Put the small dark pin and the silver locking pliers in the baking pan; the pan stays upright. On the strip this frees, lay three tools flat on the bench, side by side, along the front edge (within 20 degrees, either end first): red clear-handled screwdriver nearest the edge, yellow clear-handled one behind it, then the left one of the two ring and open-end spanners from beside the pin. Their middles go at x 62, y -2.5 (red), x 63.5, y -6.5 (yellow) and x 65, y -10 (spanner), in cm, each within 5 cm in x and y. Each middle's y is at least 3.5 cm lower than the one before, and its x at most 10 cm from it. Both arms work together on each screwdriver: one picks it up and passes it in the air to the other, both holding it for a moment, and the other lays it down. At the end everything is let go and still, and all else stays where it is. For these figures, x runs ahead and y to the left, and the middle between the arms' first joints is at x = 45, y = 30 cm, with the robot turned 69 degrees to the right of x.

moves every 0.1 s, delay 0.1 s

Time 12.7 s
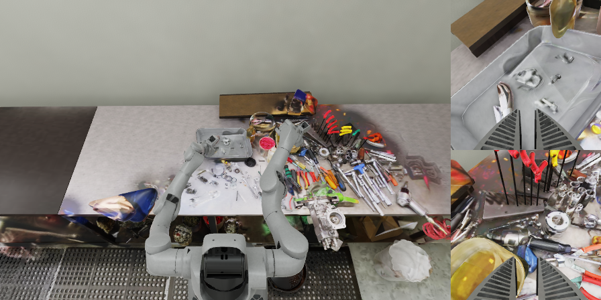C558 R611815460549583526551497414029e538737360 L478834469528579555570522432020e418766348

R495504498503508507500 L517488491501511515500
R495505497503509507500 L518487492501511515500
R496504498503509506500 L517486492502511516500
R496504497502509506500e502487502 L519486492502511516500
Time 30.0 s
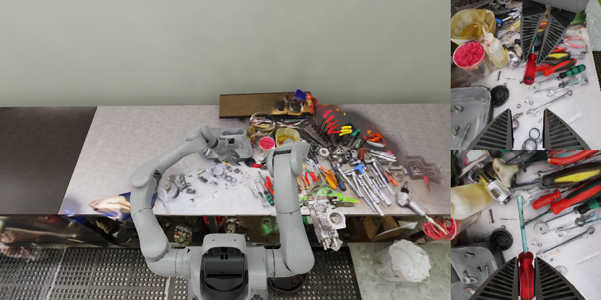C558 R544818420466592519495518402021e553677348 L512801423550586504510498400044e411720359

R489496501501495501490 L505503495
R486498499501494501490 L505508499
R485499498501494501490 L507507500
R488500498500495500490 L506505500499500500500
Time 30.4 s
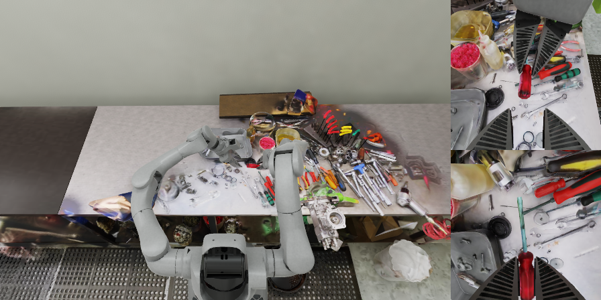C558 R540817420464592518501519402021e554677348 L514803421551586503509497400044e411722359

R490499498500496500490 L505504500
R492500498500496500490e505499499 L504503501
R493500498500497500490e507499499 L504502501
R497497503501499500490 L503503501
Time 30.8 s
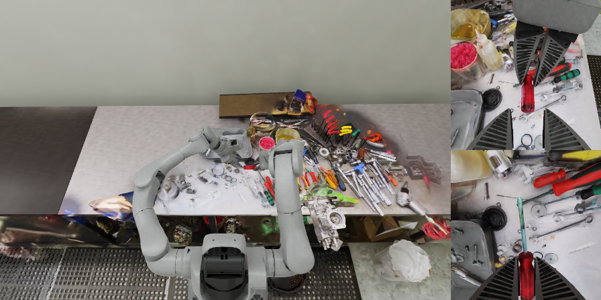C558 R536817418463592515506518402021e554678348 L516805421551586501509496401044e412722359

R497497502501498500490 L503503501
R496498501 L503503501
R495498501501498501490 L503502501
R497498501 L502501501
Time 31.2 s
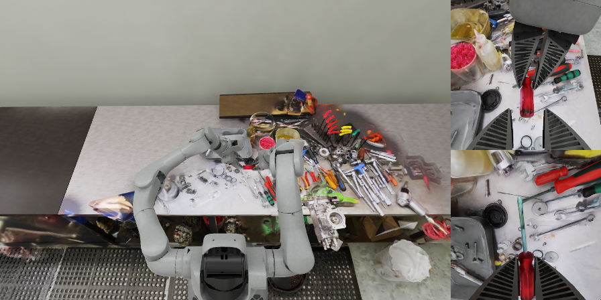C558 R534817419462591515508519402021e555677348 L517806421551586501509496401044e413723360

hold
hold
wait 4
L504508501
L508514501500499499500
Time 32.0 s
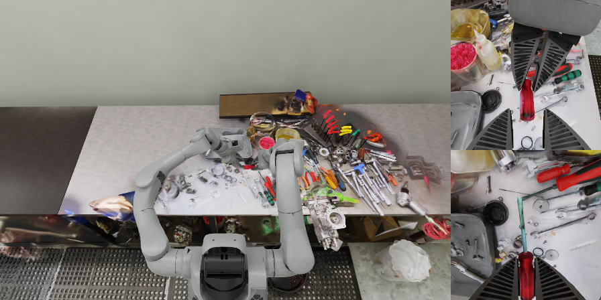C558 R533817419461591515509519402021e555677348 L517807421551586502510497401044e414724360

L509516499
L507510499
L507507500
L506507500
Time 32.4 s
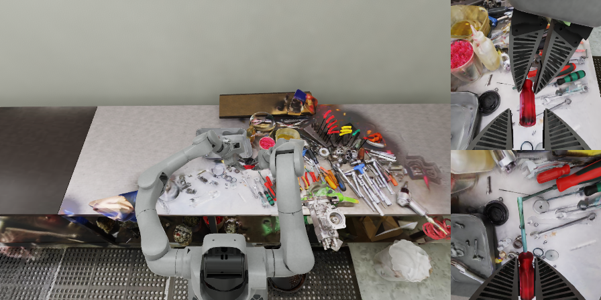C558 R534817419461591515509519402021e555677348 L520812421552586502510496401044e415727360

L505507499
L503506500
L503505500
L503504500500499500500
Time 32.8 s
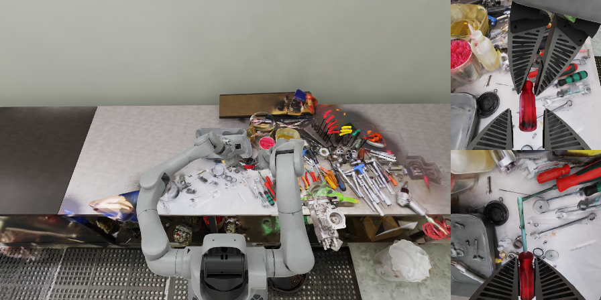C558 R534817419461591515509519402021e555677348 L521814421552586502510496401044e417728361

L503504500
L503504499
L502502499499500500460
L501500500499500500460
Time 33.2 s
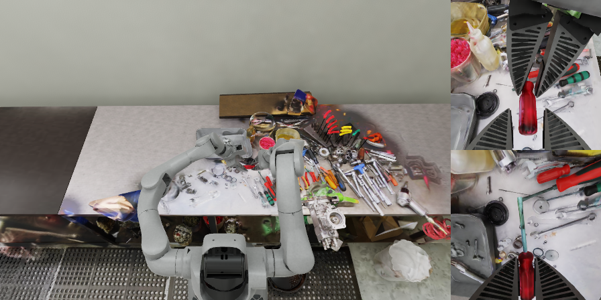C558 R534817419461591515509520402021e555677348 L522816421552586503511496401035e418729361

L500499500500500500475
L500499500500500500476
L500499500500500500476
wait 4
R500500500500500500517
R500500500500500500517
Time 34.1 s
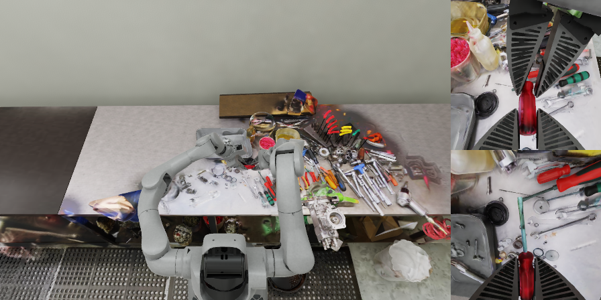C558 R534817419461591515509520402022e555677348 L523816421552586502511496401025e418729361

R500500500500500500515
hold
hold
hold
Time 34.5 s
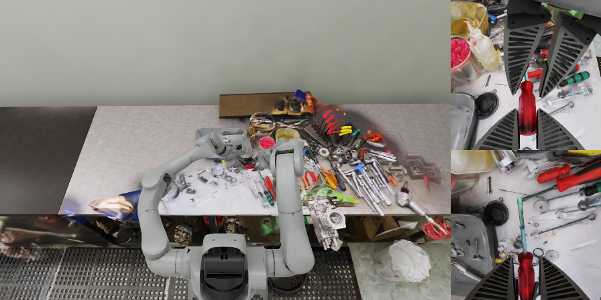C558 R534817419461591515509520402036e555677348 L523816422552586502511496401025e417729361

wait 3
R504496499 L485504499
R508492498 L471508497
R509491498 L470509498
R515493501500503499500 L474511490500501499490
R524494504500506499500 L474513481
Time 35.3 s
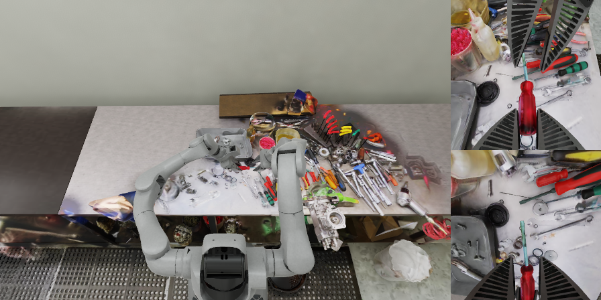C558 R537814418462591515509519402036e556676347 L514819420552586502511496401025e410730358

R528494506500508499500 L473514479500501498490
R528497507500509499500 L474514478
R529500509500510498500 L474515476500501498490
R531502509499511498500 L475514475500501497490e469515475
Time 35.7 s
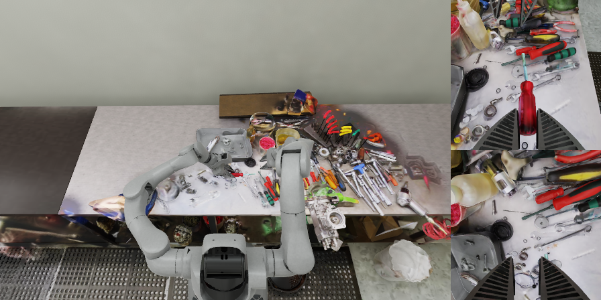C558 R547813420465592518499519402036e559675346 L504824411553584501509496400025e398734352

R519501505499507499500 L484509485e481512483
R519502506500507499500 L483513482500501499490
R526502508500509499500 L480512478
R532503509499511498500 L475515476500501498490
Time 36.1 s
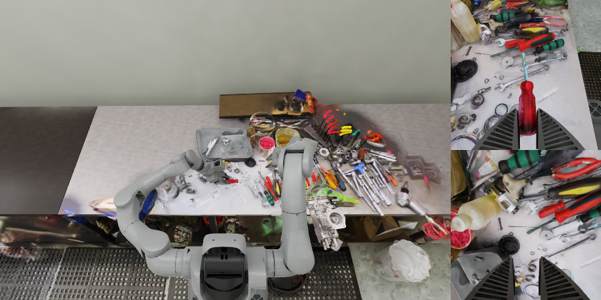C558 R556813422469593521488518402036e561675346 L496827403556583501507496400025e389737344

R519502506500507499500 L484510485
R519502505500507499500 L484510485500501499490
R526503507500509499500 L481510478501501498490
R531503508499510498500 L476513475500501498490
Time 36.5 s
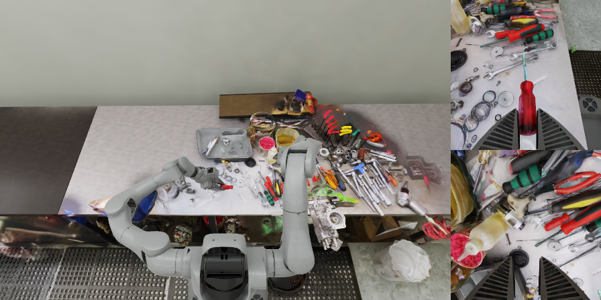C558 R565814425473593524478518404036e563676346 L489832396558582500506496400025e382738336

R519502505499507499500 L484509484
R519502505500507499500 L484509484500501498490e488502480
R526503507500509499500 L481511477e485501474
R531503508499511498500 L475518471499501498490
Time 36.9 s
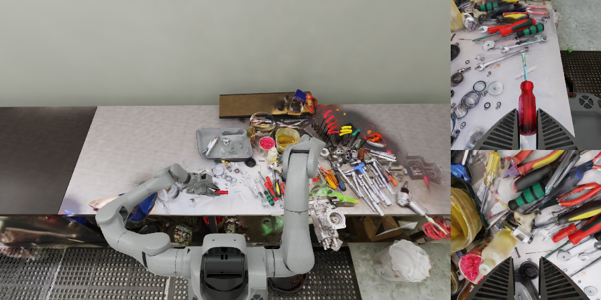C558 R575815428478594527466518408036e566677346 L481836387560580499504496400025e375738327

R519503505499507499500 L484511482
R521504505499507499500 L483511485
R529505507499510499500 L481513479501501498490
R530505507500510498500e501509506 L479515477
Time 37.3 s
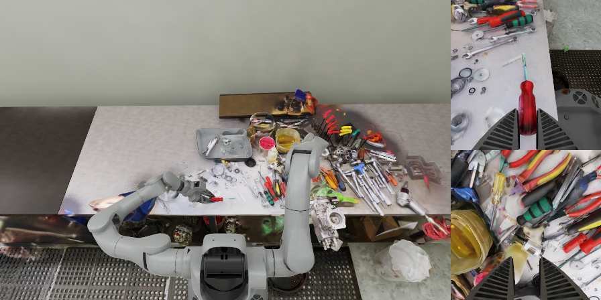C558 R583816430482594528458518411036e568680347 L475840381562579498503496400025e371737320

R530509506499510498500e501512507 L484519483500501499490
R530514506498510498500 L489522488
R525512504499508499500 L492518492
R524516502499507499500 L496517495e501512497
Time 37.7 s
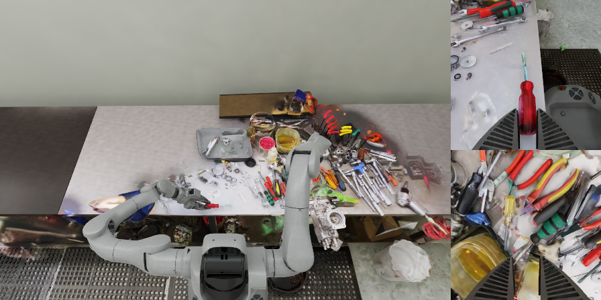C558 R594819433488595529446518418036e570685350 L469846375563578498502496400025e370736315

R528520504499508499500 L499520499e503517499
R523518502498506499500 L502520493
R521520500498506499500 L502509495
R522522501499506499500
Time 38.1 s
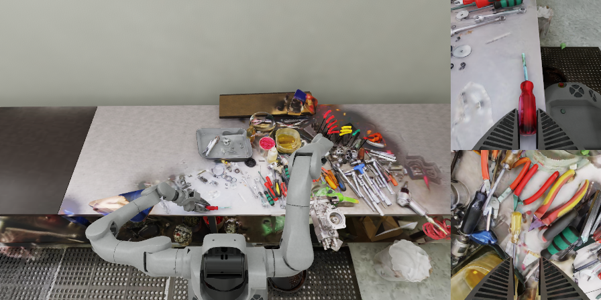C558 R603825434492596528440518422036e573691352 L468853374563578498502495400025e370740315

R521523500498505499500
R513514499499503499500e500515505
R510512499499503499500e499512505 L500500501500501500514
R507512501499502500500 L500500501500500500511
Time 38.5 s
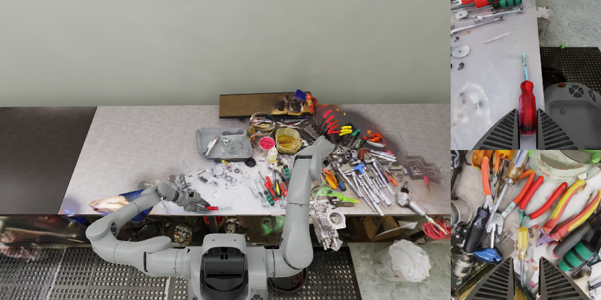C558 R610832434495596527436518425036e576698354 L468853374563578497502495400025e370741315

R508512501499503500500 L501499501501500500510
R508511499
R506508499
R504507500500502500500
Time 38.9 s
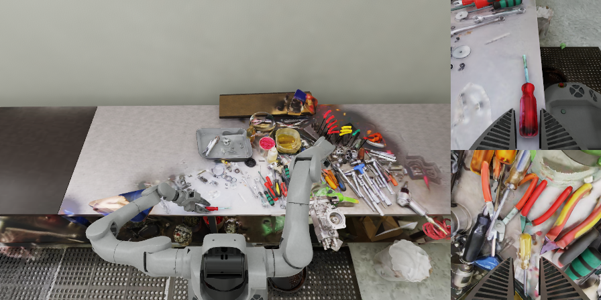C558 R613836435496596527434517427036e577703354 L468853374563578498502496400034e370741315

R503505501 Le500505496
R504505501 Le500506496
R504505501500502500500 L500506493
R503505500
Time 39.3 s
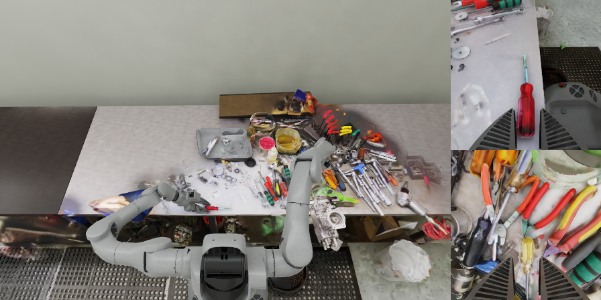C558 R614838435497596527433518428036e578705354 L468853374563578498501496400034e370742314

R502504500 L499499503
R500503500
hold
hold
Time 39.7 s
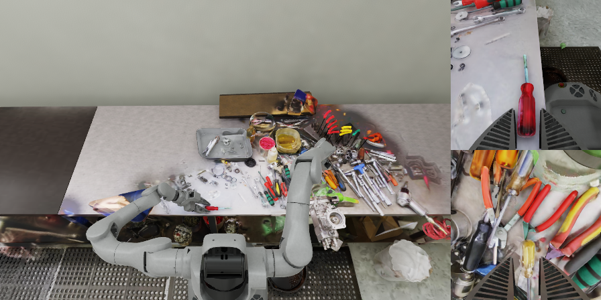C558 R615839435497596526433518428036e578706355 L468853374563578498501496400034e370742314

hold
hold
R499510502499501501500 L501485501
R498520504 L502471502
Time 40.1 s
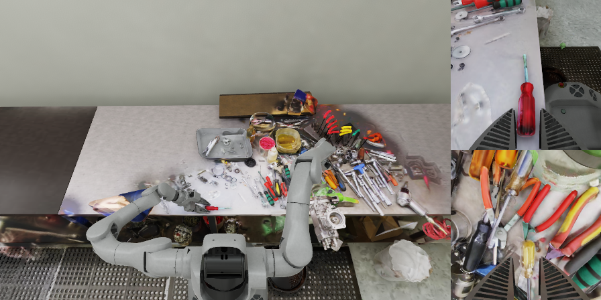C558 R615839435497596526432517428036e579707355 L468852374563578498502496400034e370742314

R499524502500501500500 L502466503
R499517500 L500478502
R500511501 L503484504
R500510503 L506484506
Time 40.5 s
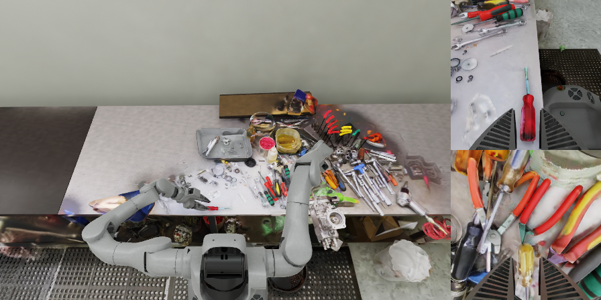C558 R615846436497596526432517429036e580714355 L469842375562578498502496400034e369737313

R500510503 L508484507e501506500
R500509501 L508486506e501508500
R500507501 L507496496
R500505501 L505495500
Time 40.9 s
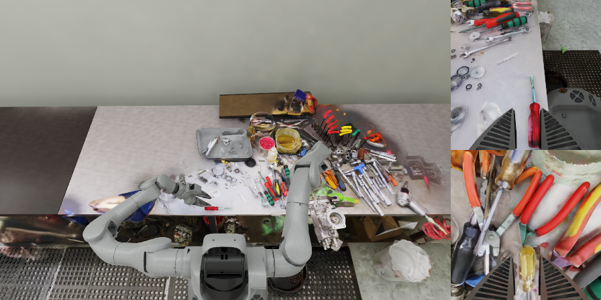C558 R615849437497596526432517429036e581718355 L471837378562578498502496400034e369738313

R500504500 L504493502
R499504500 L504493503
R499504501 L504493502
R499504501 L505493502
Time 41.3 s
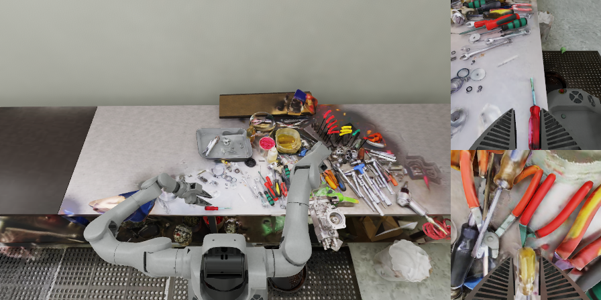C558 R615851438497596526432517429036e581720355 L472835378562578498502496400034e369738313

R499504500 L505493502e501508499
R499503500 L504494502e501509498
L503503494
L501502497
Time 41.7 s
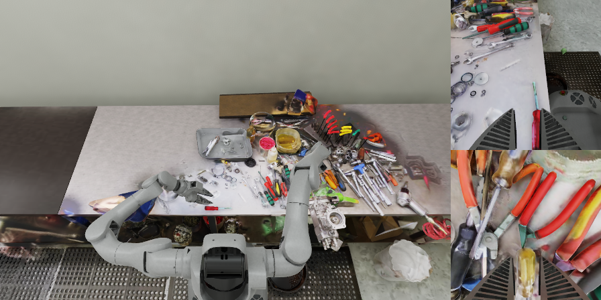C558 R615852438497596526432517429036e581721355 L473833379563578498502496400034e370740313

hold
hold
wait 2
R500500500500501500464
R500500500500501500464
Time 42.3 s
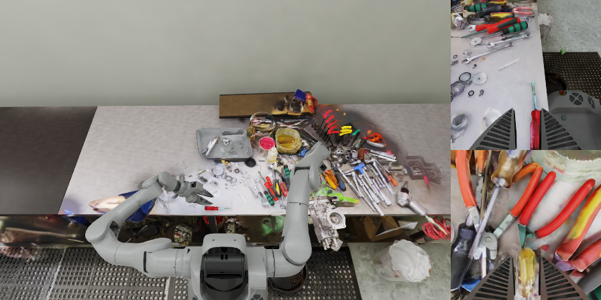C558 R615852438497596526431517429030e581721355 L473833379563578498502496400034e370740313

R500499500500500500476
R500499500500500500476
R500500500500500500476
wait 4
R504490491 L508493509500500500511
R508480481 L516486517500499501511
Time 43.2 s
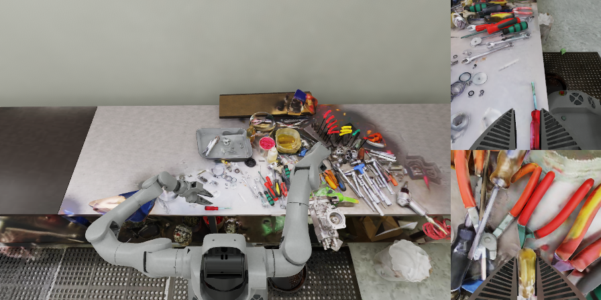C558 R615852437497596526431517430025e581719355 L474833379563578498502496400037e370741314

R506468483 L520484520500499502506
R502462488 L519484518
R500468493 L515487514
R498468494 L513489513499499501500
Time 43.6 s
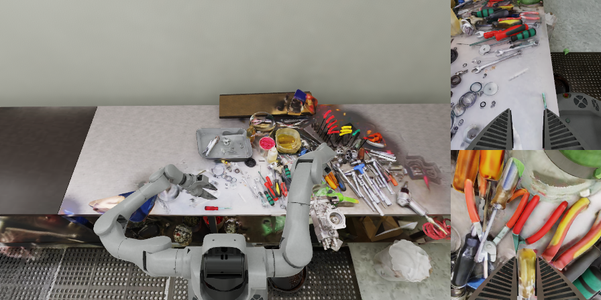C558 R616842429496597526430516430025e579705354 L480827386561579499503496400044e374744321

R496465492 L513490513
R495461493e481466495 L515487515500499501500
R497473497e485479497 L509492509
R489476498501497500490 L510491509
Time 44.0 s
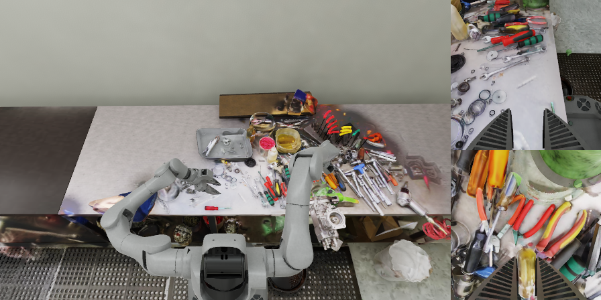C558 R614830425497597526431516430025e574693352 L485823391560580499504496400044e378746328

R486472494500496500490 L513490513499500501500
R488471494500497500490 L514489514500499501500
R482475495501495500490 L515487515500499501500
R474479494501491501490 L516487516500499502500e515488523
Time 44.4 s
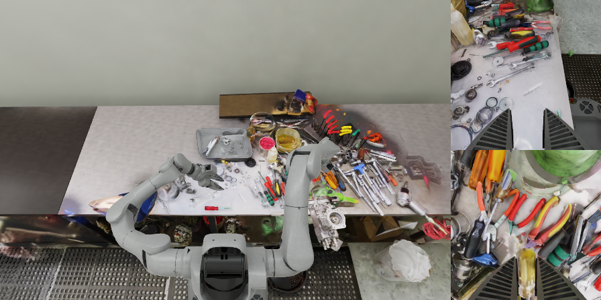C558 R608821422495597525433515427025e569684350 L490820396559581500505496400044e382745333

R477483498502492501490 L514487514e512486520
R473490500502492501490e485490497 L512485516
R467495499501489501490e483493499 L513487514500499501500
R466495499501488501490 L514488513
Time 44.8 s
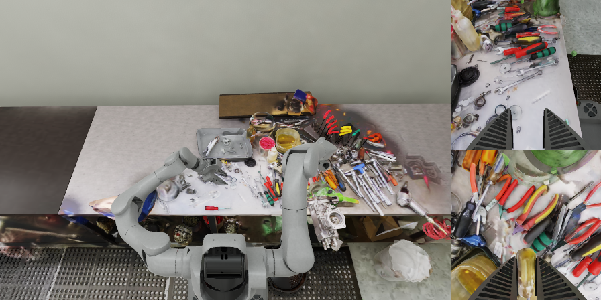C558 R596816420489596526444515419025e564678348 L496815403557582501506496400044e387741341

R466496499501488501490 L514488513499500502500
R463498500501488501490 L514489513e516485518
R463499500501488501490 L515487514500499501500
R478499500501492501490 L509489511
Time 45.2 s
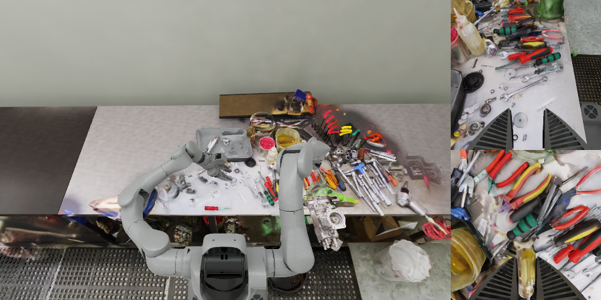C558 R583816420484596524456515412025e559677347 L500811407555583500507495400044e393738347

R478498500501492501490 L509492508
R470499499501489501490e499496497 L511492511500500502500
R462499500501488502490e498496497 L513489513e518482515
R479497501501493501490 L510491508e511484510
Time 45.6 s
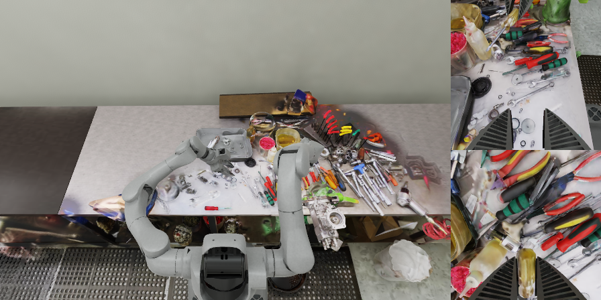C558 R572816419479595522468515406025e557676347 L504808411554584501508496400044e398735351

R479498500501492501490 L509489511500499501500
R469499499501489502490 L512489512
R462499499501488502490 L514488512
R477499500501493501490e503497498 L509492508
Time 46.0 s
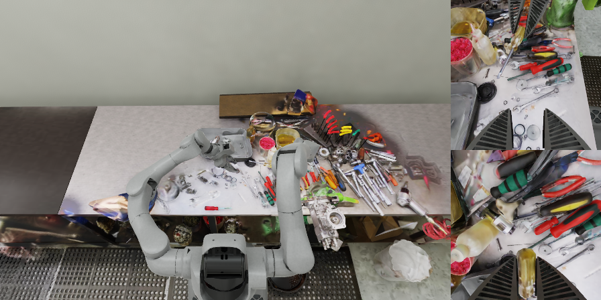C558 R561816419474594520480515403025e556676347 L508804416553585501509496400044e403730355

R477499500501492501490e505498498 L509495507500500501500
R474498502502491501490 L511496508e515485508
R467498501502489501490 L513495509500500502500e516484508
R477498500501492501490 L509493509
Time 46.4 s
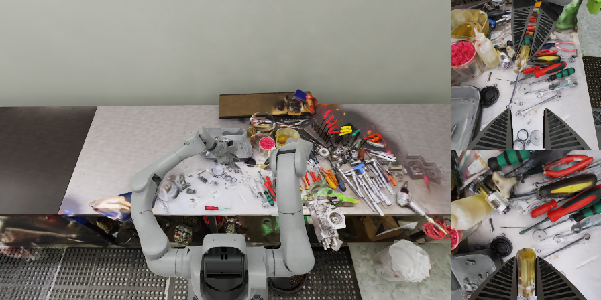C558 R550817419470594518492516402025e555676347 L512803419552585501509495401044e408726358

R481499500501493501490 L508501503
R481500499501493501490 L506508500
R481501499500494501490e502502501 L506509500
R486501500500495500490e504501501 L505508500
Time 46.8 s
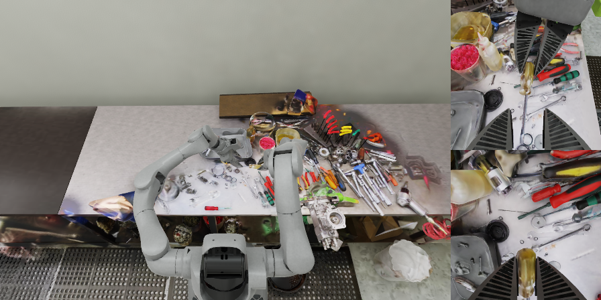C558 R541817419466593515501517401025e553676347 L515803421551586502510496401044e412725359

R492499502501497500490 L504507500
R494498502501497500490 L503506499
R494498501 L502505499e501496501
R493499500500497501490 L502504500e501495501
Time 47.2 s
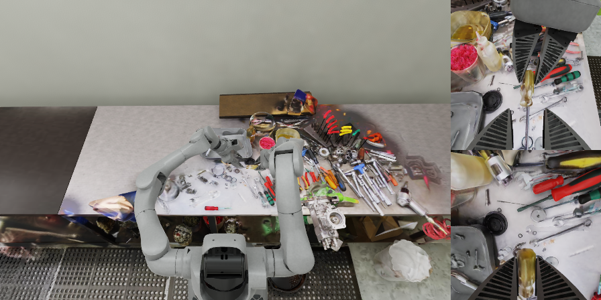C558 R538817419466593514505517402025e554677348 L517805421551586501509496401044e413726360

R494499499 L501500502
R494500499500498500490 L502502500
R494501499500497500490 L503503499
R496501499 L503503498
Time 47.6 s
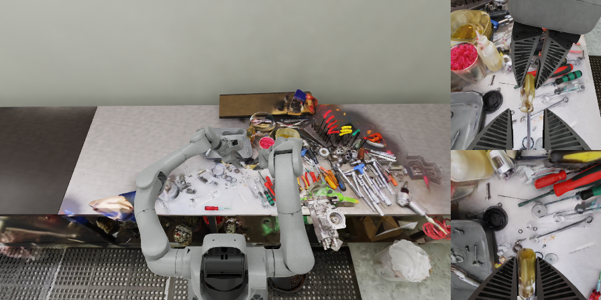C558 R535816419465593513508517402025e554677348 L517806422551586502510497401044e414725360

R498501499 L502503498
R499501498 L501502498
R499501498 L501502498
R499500499 L501502499
L500501499
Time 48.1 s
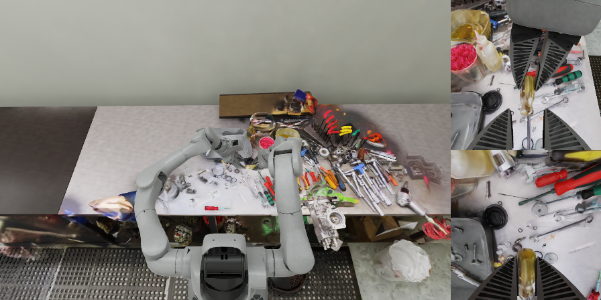C558 R535816419465593513509517402025e553677348 L518806421551586502509496401044e414725360

hold
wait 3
L506508500
L510514501
L510516501
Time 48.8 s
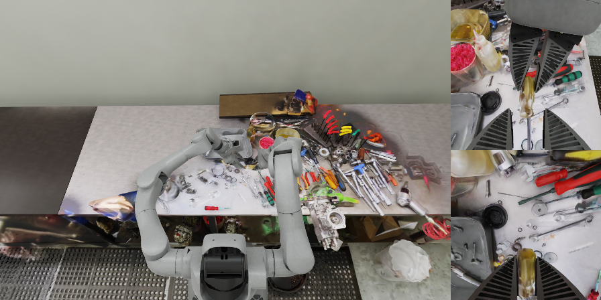C558 R534816419464593513509517402025e553677348 L520809421551586501509496401044e415726360

L507511502
L506509502
L505509502500501500500
L505508502
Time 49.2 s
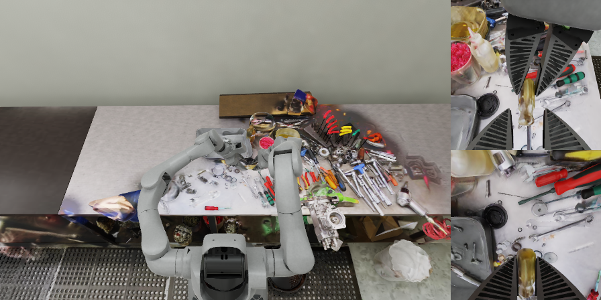C558 R534816419464593513509517402025e553677348 L522813421552586501509496400044e418728361

L504506501
L503505501
L502506502
L503506502
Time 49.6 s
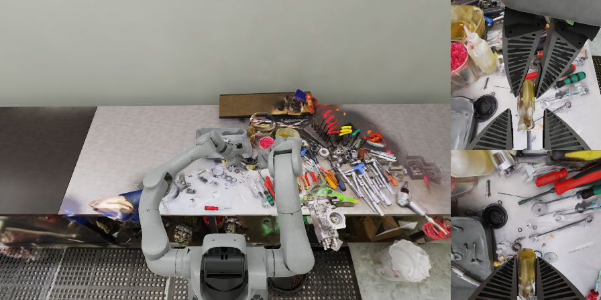C558 R534816419464593513509517402025e553677348 L523815421552586500508495400044e420729361

L503505502
L502504502
L501502502501500500460
L500501502501500500460
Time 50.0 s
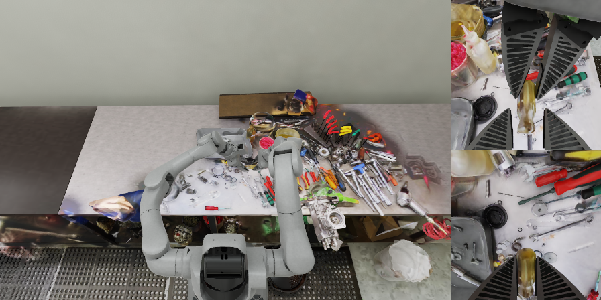C558 R534816419464593513509517402025e553677348 L524816422552586500508495400034e421730361

L500501501500500500476
L500500501500500500476
L500500501501500500476
hold
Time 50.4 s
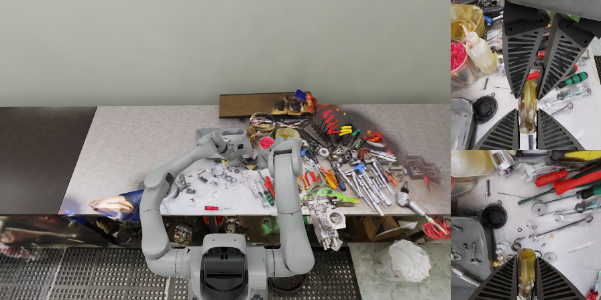C558 R534817419464593513509517402025e553677348 L525816422552586501508496400025e420730361

hold
hold
hold
R499500500500500500514
R499500500500500500513
